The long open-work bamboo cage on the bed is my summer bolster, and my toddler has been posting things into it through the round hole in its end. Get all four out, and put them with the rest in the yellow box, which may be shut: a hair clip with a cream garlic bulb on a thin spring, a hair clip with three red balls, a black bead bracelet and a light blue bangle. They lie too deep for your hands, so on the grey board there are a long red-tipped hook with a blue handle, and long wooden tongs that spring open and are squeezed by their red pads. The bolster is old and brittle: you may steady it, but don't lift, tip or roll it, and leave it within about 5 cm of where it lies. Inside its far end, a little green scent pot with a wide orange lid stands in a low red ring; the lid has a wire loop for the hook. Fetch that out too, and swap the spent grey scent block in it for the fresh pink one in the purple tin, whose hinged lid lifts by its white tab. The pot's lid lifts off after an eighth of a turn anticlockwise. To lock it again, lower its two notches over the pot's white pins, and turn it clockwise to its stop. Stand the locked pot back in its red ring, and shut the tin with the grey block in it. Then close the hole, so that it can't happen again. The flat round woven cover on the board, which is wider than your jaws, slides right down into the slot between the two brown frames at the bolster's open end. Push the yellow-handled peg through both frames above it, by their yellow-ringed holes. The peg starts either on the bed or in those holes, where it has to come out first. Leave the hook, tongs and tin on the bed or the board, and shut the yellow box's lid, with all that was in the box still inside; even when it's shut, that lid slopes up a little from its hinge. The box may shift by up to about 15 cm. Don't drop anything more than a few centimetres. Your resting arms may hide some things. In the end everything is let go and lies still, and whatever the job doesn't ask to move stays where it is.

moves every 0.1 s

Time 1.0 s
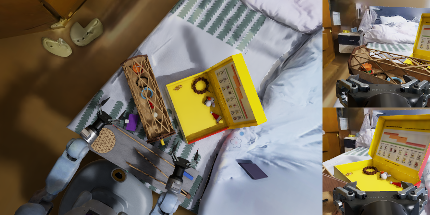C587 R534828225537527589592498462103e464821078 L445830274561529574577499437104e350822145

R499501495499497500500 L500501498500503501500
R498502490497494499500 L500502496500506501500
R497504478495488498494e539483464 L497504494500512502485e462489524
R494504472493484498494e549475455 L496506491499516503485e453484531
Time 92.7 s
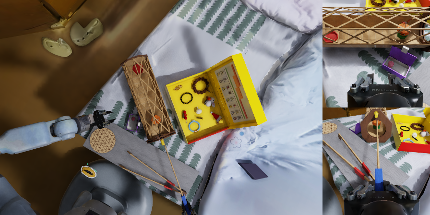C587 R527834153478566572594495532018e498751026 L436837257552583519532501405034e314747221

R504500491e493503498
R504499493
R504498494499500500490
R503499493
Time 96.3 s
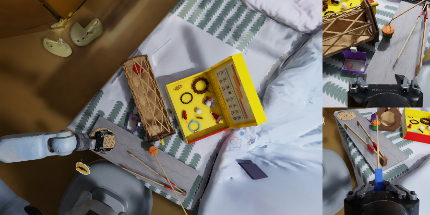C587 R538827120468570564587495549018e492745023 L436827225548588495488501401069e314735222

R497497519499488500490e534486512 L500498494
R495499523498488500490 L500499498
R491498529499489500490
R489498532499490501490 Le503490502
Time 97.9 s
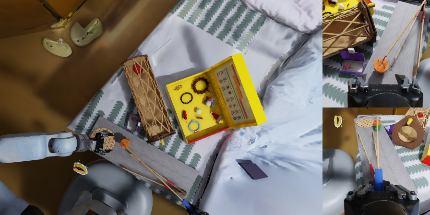C587 R528825150448570549568499573018e524739041 L436826224547588494486501401070e319722224

R499500505
R498500507500499500490
R497499508 Le507485502
R498499507 Le509482502
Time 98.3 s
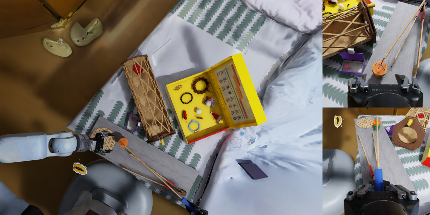C587 R527825152448570548567499574018e525739043 L436826224548588494486501401070e321719224

R499500504 L499500501
R499500502
hold
hold
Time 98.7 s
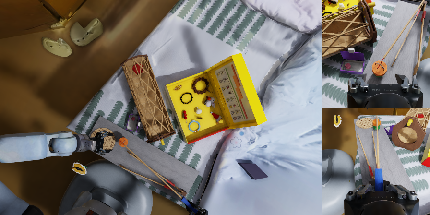C587 R527825153448570548567499574018e525739043 L436826224547588494486501401070e322717225

hold
hold
hold
hold
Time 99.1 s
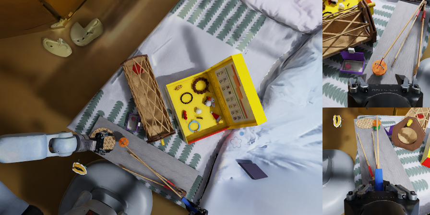C587 R527825153448570548567499574018e525739043 L436826224547588494486501401070e322717225

hold
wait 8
L505509501500502500500
L510519501500504500500
L513529501500505501500
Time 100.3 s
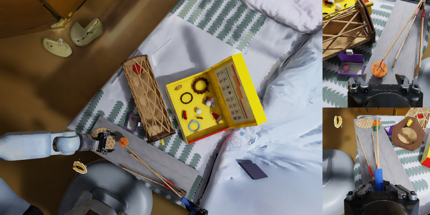C587 R527825153448570548567499574018e525739043 L439830224547588492482501402070e327717228

L516533501500505501500
L510522501
L506517501
L508516500e518502509
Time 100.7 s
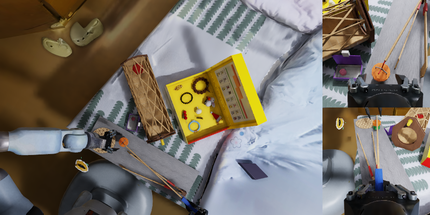C587 R527825153448570548567499574018e525739043 L444839224547588491479501402071e337718234

L508516498e519503509
L505515499
L502509500500500500460
L501503500500500500460
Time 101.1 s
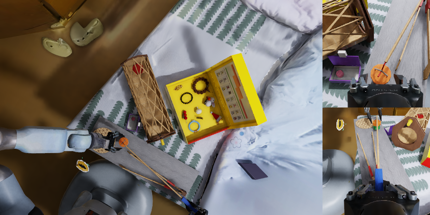C587 R527825153448570548567499574018e525739043 L446843223547588491479501402056e342719237

L500501501500500500460
L500501501500500500460
L500501501500500500460
L500501500500500500460
